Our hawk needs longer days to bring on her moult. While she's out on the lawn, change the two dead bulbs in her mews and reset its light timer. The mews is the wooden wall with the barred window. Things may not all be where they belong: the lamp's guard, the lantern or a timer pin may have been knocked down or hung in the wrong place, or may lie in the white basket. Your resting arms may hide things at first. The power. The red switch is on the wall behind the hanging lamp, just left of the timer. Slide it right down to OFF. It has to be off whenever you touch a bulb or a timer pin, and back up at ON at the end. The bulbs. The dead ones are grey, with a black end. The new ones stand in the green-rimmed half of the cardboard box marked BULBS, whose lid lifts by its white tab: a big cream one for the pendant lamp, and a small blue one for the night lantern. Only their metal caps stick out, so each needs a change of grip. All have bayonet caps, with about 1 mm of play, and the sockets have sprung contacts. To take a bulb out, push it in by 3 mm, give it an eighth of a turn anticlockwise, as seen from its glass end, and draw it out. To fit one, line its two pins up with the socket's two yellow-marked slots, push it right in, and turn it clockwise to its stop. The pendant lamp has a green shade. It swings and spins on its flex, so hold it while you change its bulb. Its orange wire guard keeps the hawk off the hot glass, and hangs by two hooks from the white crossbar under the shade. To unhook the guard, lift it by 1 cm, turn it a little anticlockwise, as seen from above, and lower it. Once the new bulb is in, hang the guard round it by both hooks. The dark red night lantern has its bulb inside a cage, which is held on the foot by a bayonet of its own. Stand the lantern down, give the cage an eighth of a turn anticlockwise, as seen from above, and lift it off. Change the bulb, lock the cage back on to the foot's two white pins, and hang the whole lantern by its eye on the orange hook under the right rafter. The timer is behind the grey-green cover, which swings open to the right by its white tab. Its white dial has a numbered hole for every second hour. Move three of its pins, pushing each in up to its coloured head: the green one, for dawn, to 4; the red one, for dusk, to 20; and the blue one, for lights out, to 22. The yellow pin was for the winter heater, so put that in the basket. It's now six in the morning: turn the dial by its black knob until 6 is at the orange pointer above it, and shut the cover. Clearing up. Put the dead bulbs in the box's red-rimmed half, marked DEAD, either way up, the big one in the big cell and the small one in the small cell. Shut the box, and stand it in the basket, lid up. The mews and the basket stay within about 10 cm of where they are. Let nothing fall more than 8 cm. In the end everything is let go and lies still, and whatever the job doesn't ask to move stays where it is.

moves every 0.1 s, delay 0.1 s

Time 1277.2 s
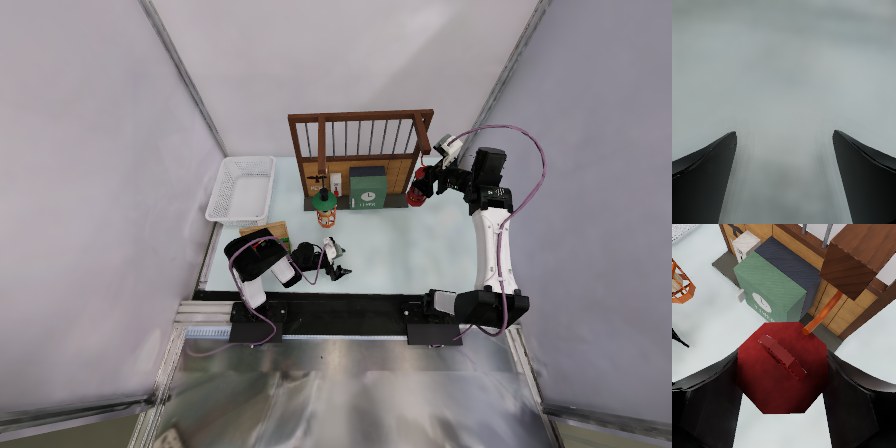C559 R559649381438533571574496567057 L505726344594524524525500403084

R495503500500496501490
R495504500499496501490
R496505500499497501490
R498505500
R499503499
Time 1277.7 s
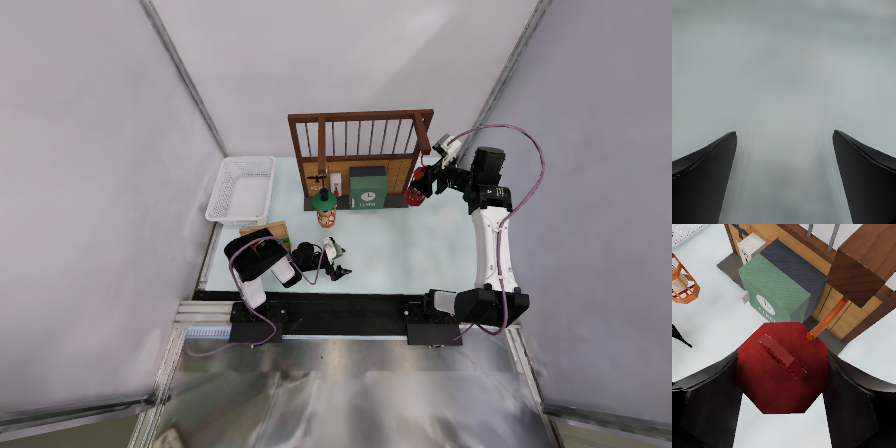C559 R558649381435533569572496569057 L505726344594524524525500403084

R500503499
R500503499
R501504499
R501503499
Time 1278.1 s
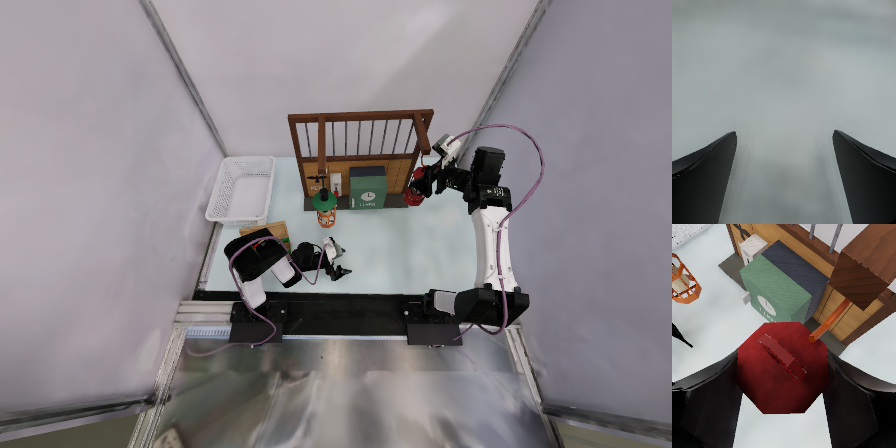C559 R558649381435532569572496570057 L505726344594524524525500403084

R501502499
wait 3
R501501502
R501502505
R501502507
R502503510
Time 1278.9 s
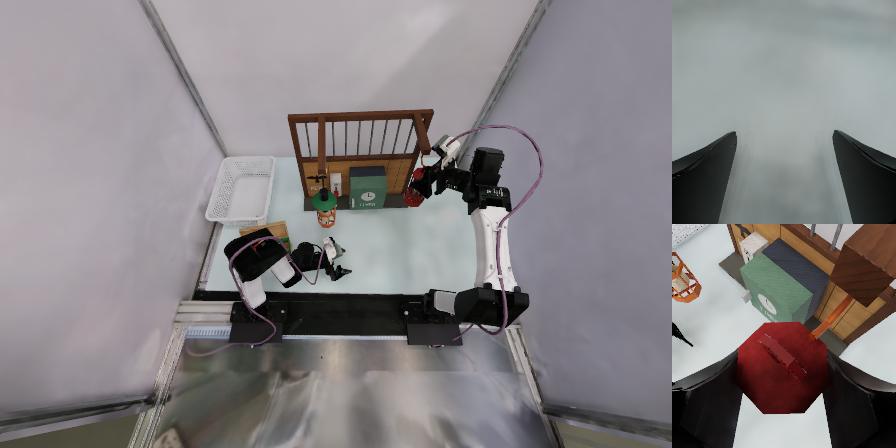C559 R558650381435533568572497570057 L505726344594524524525500403084

R502505512
R502505513
R502503510
R501501507
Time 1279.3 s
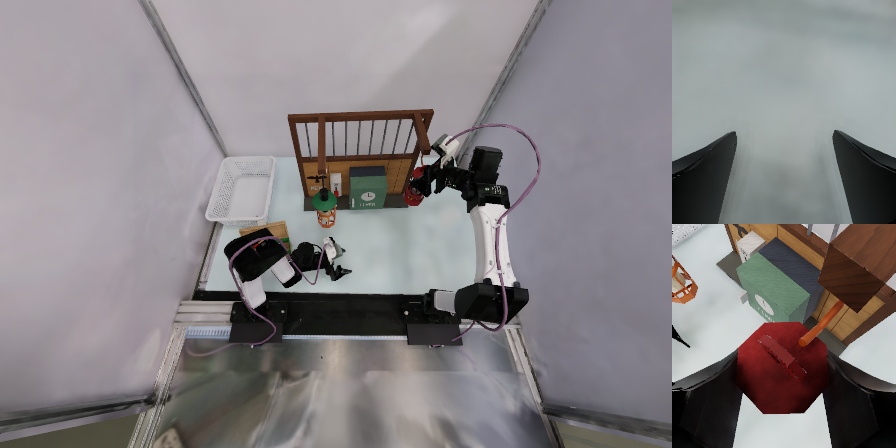C559 R558651383435533568572497570057 L505726344594524524525500403084

R501499505
R501499504
R501499504
R501500504
R501500504
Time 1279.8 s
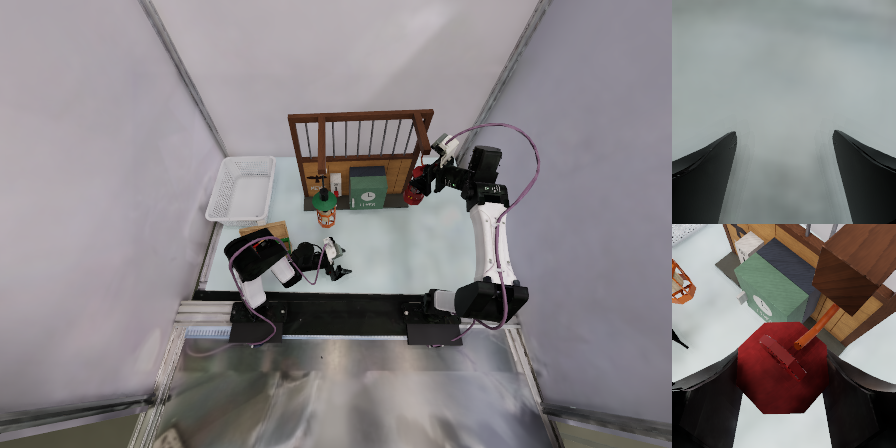C559 R558652384435533568572497570057 L505726344594524524525500403084

R501499503
R500498501
R500497500
R500497500
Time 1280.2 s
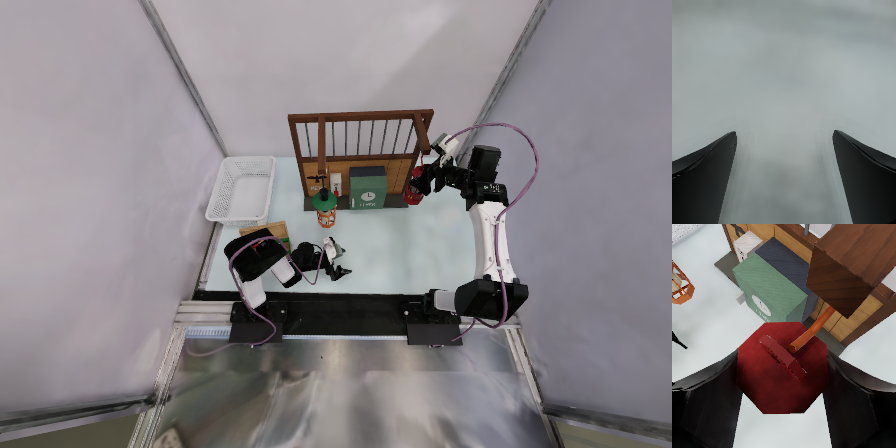C559 R559652385435533568572497570057 L505726344594524524525500403084

R500497500
R500497500
R500497500
R500497500
R500497500
R500497500
R500497501
R501497501
R501498501
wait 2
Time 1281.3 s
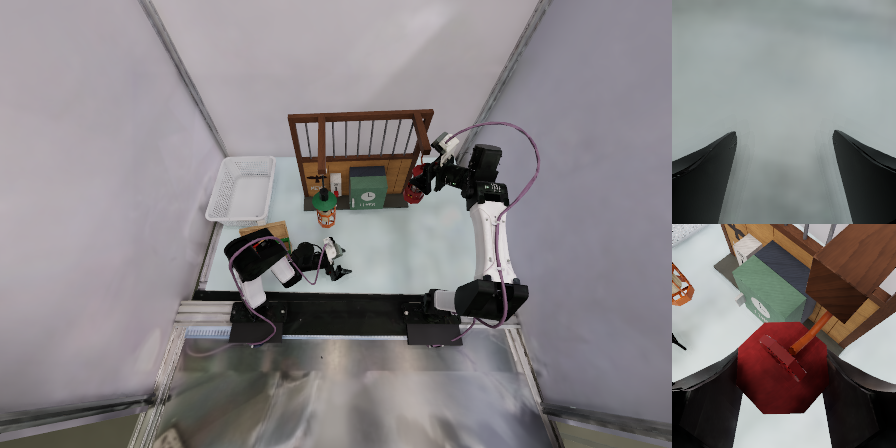C559 R559651385435532569572496570057 L505726344594524524525500403084

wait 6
R500503502
R500504504
R500505507
R500506508
R500506509
R499505508
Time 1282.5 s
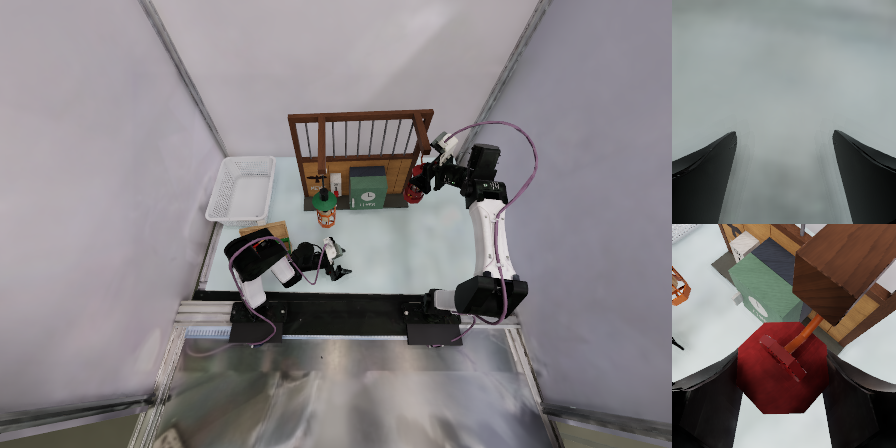C559 R559653387435534569572497569057 L505726344594524524525500403084

R499504506
R498503504
R498503502
R498503502
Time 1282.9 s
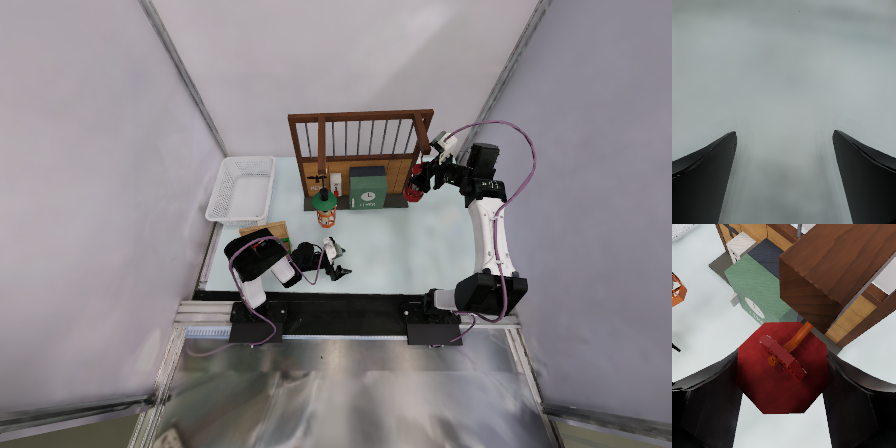C559 R559653388435533569572497569057 L505726344594524524525500403084

R498503502
R499503502
R499503502
R500504501
R500504501
R500504501
